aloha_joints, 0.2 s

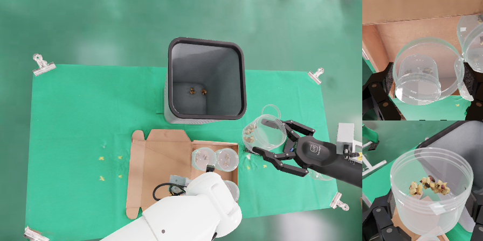R joints 95 -28 -56 72 -41 -61 32, 504 -106 351, 43 82 -37, 81 -53 -25, 80. L joints -114 82 91 -72 89 72 128, 360 -51 88, -6 -29 -95, 98 -22 0, 84. Camera 459 197 850, 16 -22 -96, -6 -98 21
[-1.997, 1.426, 1.583, -1.251, 1.545, 1.248, 2.237, 0.86, 1.651, -0.481, -0.974, 1.251, -0.716, -1.067, 0.564, 0.82]

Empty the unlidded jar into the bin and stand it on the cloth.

[-1.968, 1.430, 1.595, -1.236, 1.561, 1.231, 2.250, 0.74, 1.649, -0.510, -0.977, 1.295, -0.717, -0.983, 0.619, 0.64]
